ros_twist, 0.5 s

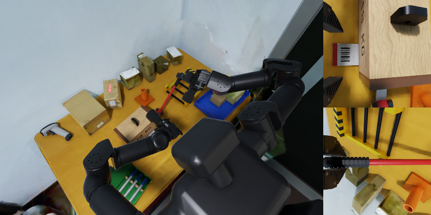R 497 -413 215, 70 -28 -66, 68 54 49, 22. L 376 -103 64, 38 2 -93, 5 -100 0, 85. Camera 21 188 1002, 41 -38 -83, -68 -73 0

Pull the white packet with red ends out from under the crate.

right_twist: {linear: {x: -0.003, y: 0.047, z: -0.025}, angular: {x: 0.00, y: 0.00, z: 0.00}}
right_gripper: {position: 0.000}
left_twist: {linear: {x: 0.001, y: 0.000, z: 0.001}, angular: {x: 0.00, y: 0.00, z: 0.00}}
left_gripper: {position: 0.085}
